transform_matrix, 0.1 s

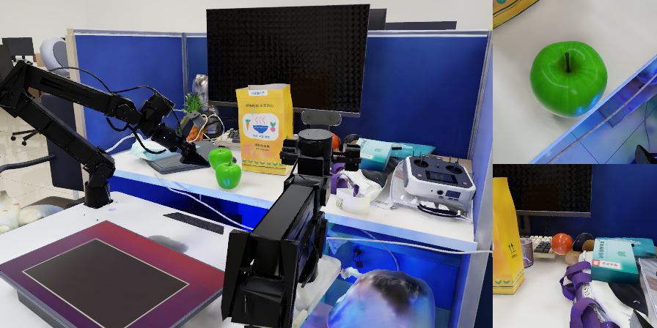R 234 -229 185, 95 29 11, 29 -96 -1, 88. L 224 134 97, 65 -47 -60, -58 -81 1, 88. Camera -593 -567 412, 80 53 -30, 55 -83 0
right matrix: -0.105 0.293 0.950 0.234 -0.042 -0.956 0.291 -0.229 0.994 -0.010 0.112 0.185; gripper: 0.088
left matrix: 0.494 -0.583 0.645 0.224 -0.348 -0.812 -0.468 0.134 0.797 0.006 -0.604 0.097; gripper: 0.088

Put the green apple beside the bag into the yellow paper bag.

left matrix: 0.486 -0.585 0.649 0.231 -0.345 -0.811 -0.472 0.128 0.803 0.005 -0.596 0.093
